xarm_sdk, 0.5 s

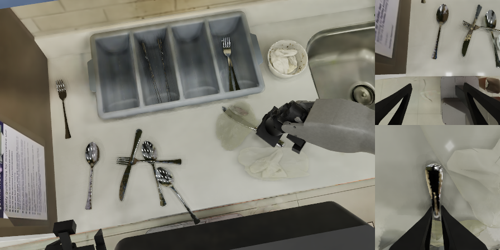R 408 -243 15, 10 12 -99, -71 70 1, 16. L 186 303 110, 57 -1 -82, 1 -100 1, 89. Camera 177 33 991, 29 -5 -96, -16 -99 0
right.set_servo_cartesian([408.0, -242.8, 14.9, 179.3, 9.2, -134.9])
right.set_gripper_position(147)
left.set_servo_cartesian([186.1, 303.1, 109.6, 179.3, -34.6, 0.7])
left.set_gripper_position(844)

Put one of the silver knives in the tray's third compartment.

right.set_servo_cartesian([399.7, -311.9, 21.0, 180.8, 8.6, -135.4])
right.set_gripper_position(0)
